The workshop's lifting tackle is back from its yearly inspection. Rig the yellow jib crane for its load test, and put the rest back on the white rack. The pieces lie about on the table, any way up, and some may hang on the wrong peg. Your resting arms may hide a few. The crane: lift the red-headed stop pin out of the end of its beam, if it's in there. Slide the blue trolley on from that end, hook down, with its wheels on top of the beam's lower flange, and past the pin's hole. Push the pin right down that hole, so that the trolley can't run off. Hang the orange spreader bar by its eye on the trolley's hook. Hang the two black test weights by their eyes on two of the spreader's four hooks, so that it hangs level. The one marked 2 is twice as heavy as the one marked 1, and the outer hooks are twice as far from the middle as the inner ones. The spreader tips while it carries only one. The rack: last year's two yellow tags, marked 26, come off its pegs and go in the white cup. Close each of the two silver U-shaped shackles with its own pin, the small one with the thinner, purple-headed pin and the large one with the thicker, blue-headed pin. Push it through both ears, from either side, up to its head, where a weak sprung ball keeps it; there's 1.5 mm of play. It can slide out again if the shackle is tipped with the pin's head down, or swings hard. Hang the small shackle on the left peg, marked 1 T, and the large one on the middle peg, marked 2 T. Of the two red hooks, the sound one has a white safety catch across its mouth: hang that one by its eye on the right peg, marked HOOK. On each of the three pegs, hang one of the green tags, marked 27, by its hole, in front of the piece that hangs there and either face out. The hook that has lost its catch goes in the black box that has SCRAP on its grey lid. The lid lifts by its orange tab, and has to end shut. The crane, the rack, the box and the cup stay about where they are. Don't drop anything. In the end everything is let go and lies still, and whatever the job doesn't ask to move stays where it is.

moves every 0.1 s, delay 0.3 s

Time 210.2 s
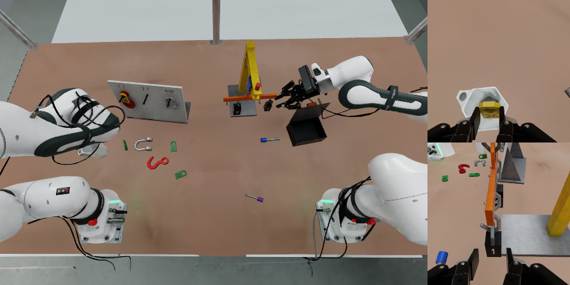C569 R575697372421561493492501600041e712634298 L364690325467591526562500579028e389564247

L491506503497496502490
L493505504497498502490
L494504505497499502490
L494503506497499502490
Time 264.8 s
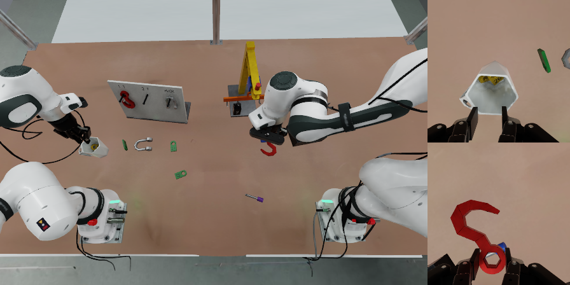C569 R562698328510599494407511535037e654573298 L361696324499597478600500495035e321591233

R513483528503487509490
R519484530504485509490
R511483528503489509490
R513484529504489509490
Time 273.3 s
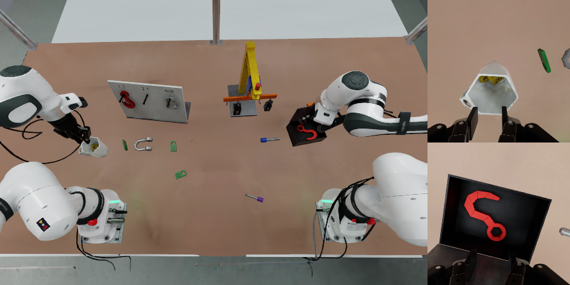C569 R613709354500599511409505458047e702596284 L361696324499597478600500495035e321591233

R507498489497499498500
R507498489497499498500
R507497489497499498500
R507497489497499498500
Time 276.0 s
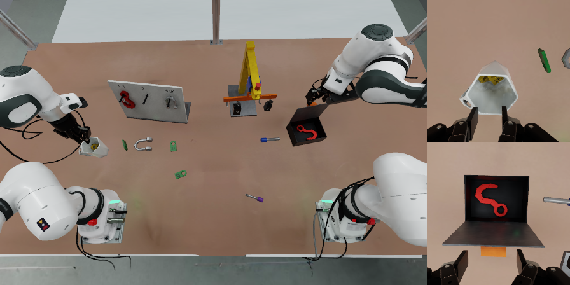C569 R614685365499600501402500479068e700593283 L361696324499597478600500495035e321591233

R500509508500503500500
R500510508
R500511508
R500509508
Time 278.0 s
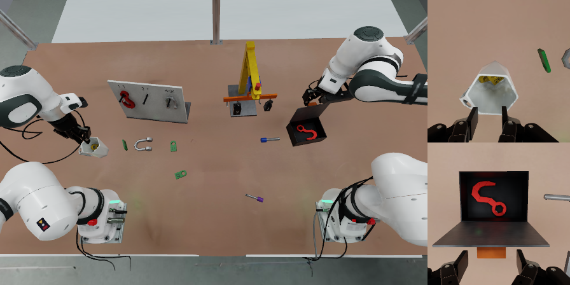C569 R614690366499600498402498481068e698593287 L361696324499597478600500495035e321591233

R501502507
R501502507
R500502506
R500501505
R500500504
R501499503
R501499503
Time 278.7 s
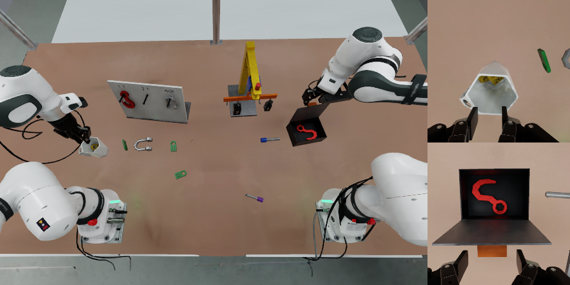C569 R614691367499600500402499481068e698593287 L361696324499597478600500495035e321591233

R501499502
hold
hold
hold
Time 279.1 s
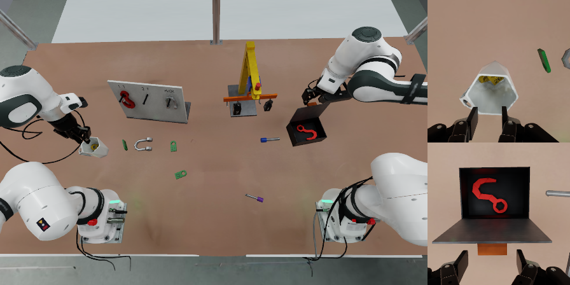C569 R614691368500600500402500482068e697593288 L361696324499597478600500495035e321591233

R500505501
R500510502
R500514499
R500515495
R501509486
R502505477
R503503470
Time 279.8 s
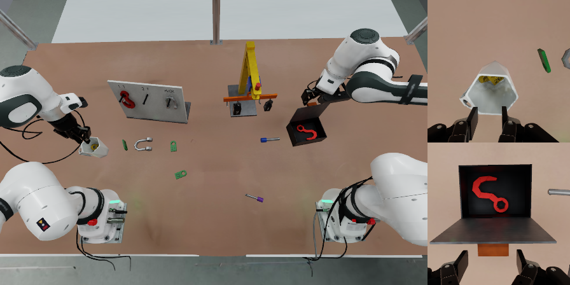C569 R614694369500600500402500482068e697593289 L361696324499597478600500495035e321591233

R506501466
R508502464
R508503463
R507507463
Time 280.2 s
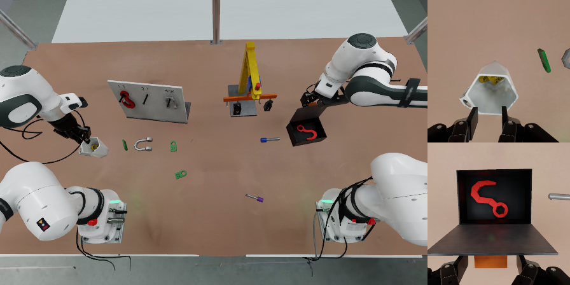C569 R614695364501600499402501482068e698593287 L361696324499597478600500495035e321591233

R506509463
R504511464
R503512464500499503500
R501513466500499504500
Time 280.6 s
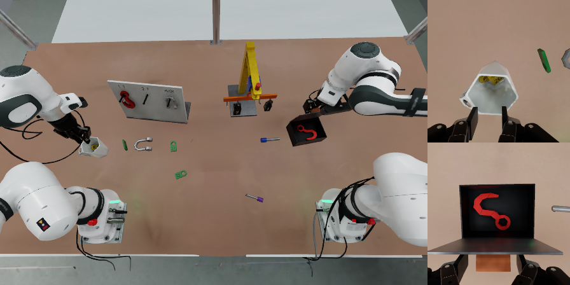C569 R617697357503600500402503482068e699592281 L361696324499597478600500495035e321591233

R500514468500499504500
R499515470501500504500
R498518472501500505500
R497520474500500505500e519519487
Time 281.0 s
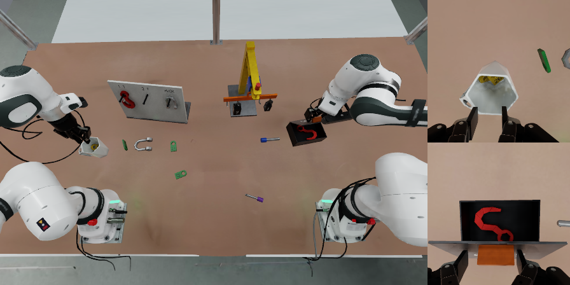C569 R619702350504600499402504481068e701592277 L361696324499597478600500495035e321591233

R497522476500500505500e518519491
R495523479500500505500
R493523482500500506500
R491520485500500506500
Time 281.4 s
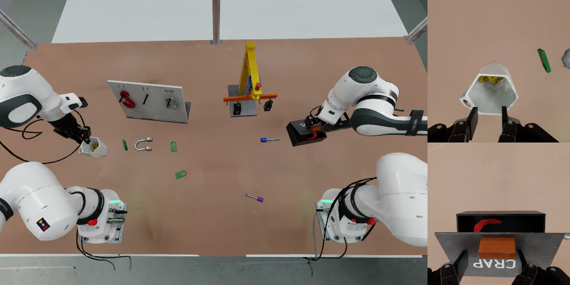C569 R621708344505600500402505481068e702592276 L361696324499597478600500495035e321591233

R490517487500499505500
R489513489500499504500
R488511490500499503500
R488508491500499503500
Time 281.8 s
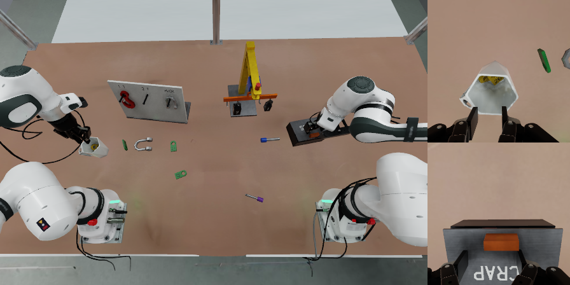C569 R622715342503600500402503482068e703594276 L361696324499597478600500495035e321591233

R500500500500500500500
hold
hold
hold
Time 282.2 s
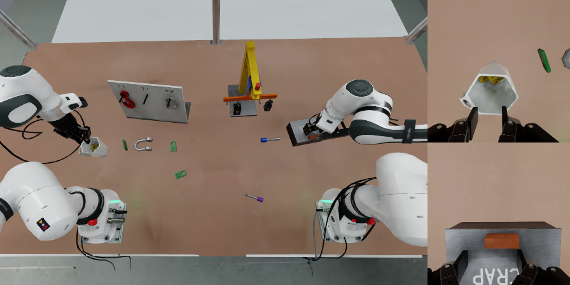C569 R622717342502600500402503482068e703594277 L361696324499597478600500495035e321591233

hold
hold
R499496498 L505495508503501502532
R499493498 L511491516505503504532
R499486498 L519486526509505507531
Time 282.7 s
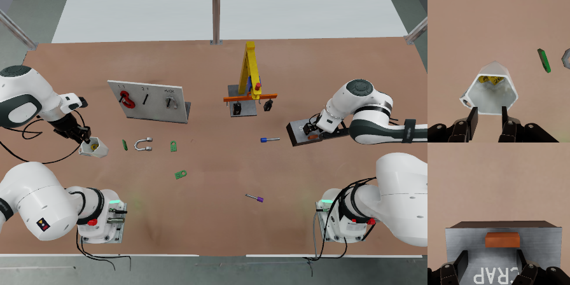C569 R622717342502600501402503482068e703594277 L361696324499597478600500495035e321591233

R500480498 L525483534512506509520
R500476497 L526483536513507510507
R501475497 L525484538514507511500
R501474496 L523486539515507512500
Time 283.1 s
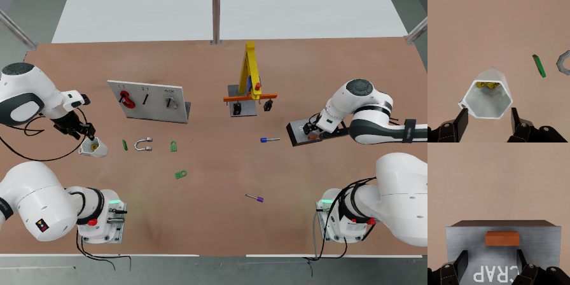C569 R622715342504600501402504482068e703594276 L366692329495599484600504491067e321589237

R500474495498499502500 L521486541516507512500
R499476495498499503500 L521487542517507512500
R499478495498499504500e517517482 L522487543517508512500
R498479495498499504500e518519484 L522487542517507511500
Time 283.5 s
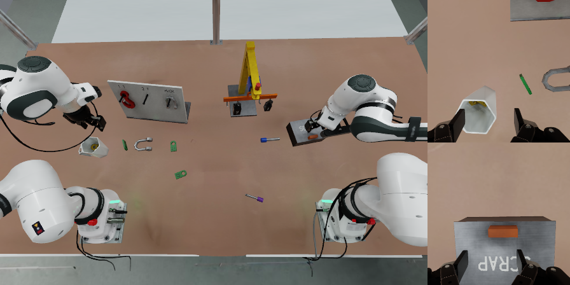C569 R622710343506600502402506483068e702593274 L375688337488599495598511486067e323585243

R497483495498499505500 L523487542517507511500e520481527
R496486495498499506500 L524487543518507511500e523481526
R497488495498499505500 L522488541518507510500
R498490495498499505500 L523489540518507509500
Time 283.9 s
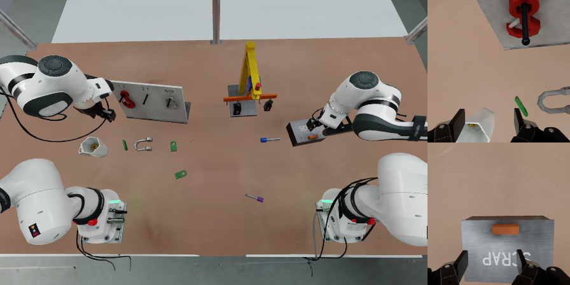C569 R623706343507600502402508483068e702592272 L385684349479597513595523481067e329579252

R498490495498499505500 L521490538518507508500
R498490495498499505500 L519491535516507508500
R498490495498499505500 L513492528513505506500
R498491495498499505500 L511493525512504506500
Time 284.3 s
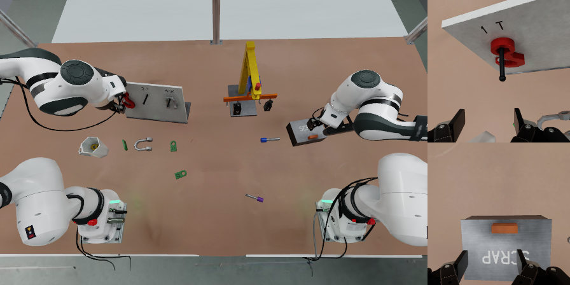C569 R623706343507600502402507483068e703593271 L394682359473592529592533479067e335574259

R497491495498499504500 L508493523512504505500
R497491496498499504500 L507493521511504504500
R496493496499499504500e513517494 L507494518510504503500
R497493497499499504500e513516495 L504494515508503502500
